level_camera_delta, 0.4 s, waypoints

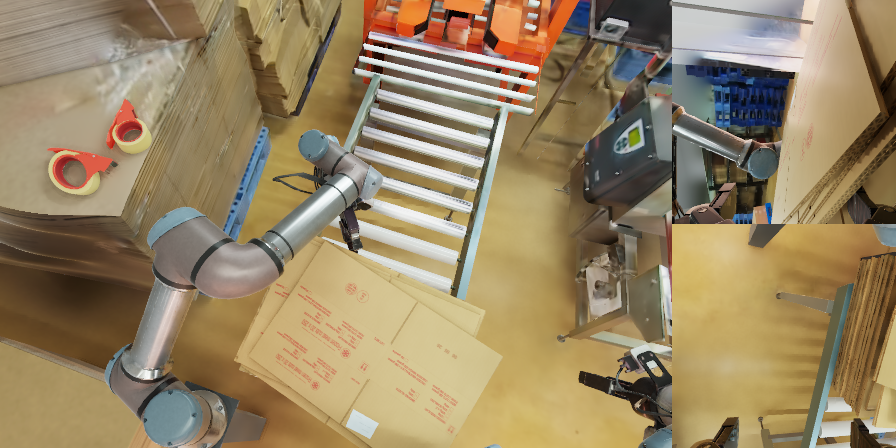R 568 982 108, -19 92 35, -95 -26 18, 88. L 54 1034 429, 28 26 -93, -7 97 25, 88. Camera 2126, 0 90 44, 100 0 0

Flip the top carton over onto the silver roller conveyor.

R415638474505478564500 L500500500500500500500
